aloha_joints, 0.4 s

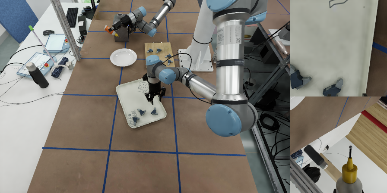R joints 35 -45 66 -3 71 -104, 675 -16 268, 77 61 -16, -33 61 72, 37. L joints -39 -86 -117 -91 -115 9, 332 490 78, -11 22 -97, -91 -42 1, 54. Camera 393 1134 1015, 1 -59 -81, -100 -2 0
[-0.673, -1.499, -2.048, -1.584, -2.002, 0.153, 0.61, 0.610, -0.787, 1.160, -0.045, 1.235, -1.820, 0.42]

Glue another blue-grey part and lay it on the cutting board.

[-0.717, -1.423, -2.019, -1.680, -1.975, 0.370, 0.61, 0.610, -0.787, 1.160, -0.045, 1.235, -1.820, 0.00]
